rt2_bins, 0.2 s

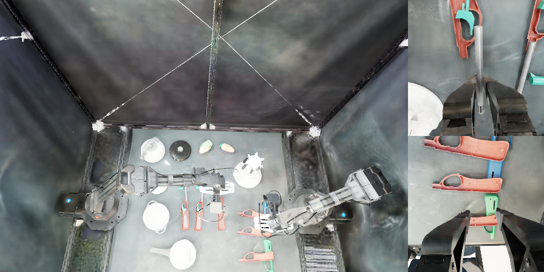R -91 -250 132, 0 0 -100, 1 -100 0, 31. L 75 -52 51, 0 -10 -99, 2 99 -10, 6. Camera -206 45 1264, 42 -2 -91, 2 -100 3

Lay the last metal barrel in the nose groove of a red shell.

0 128 128 128 128 128 128 128 128 128 128 128 128 128 255
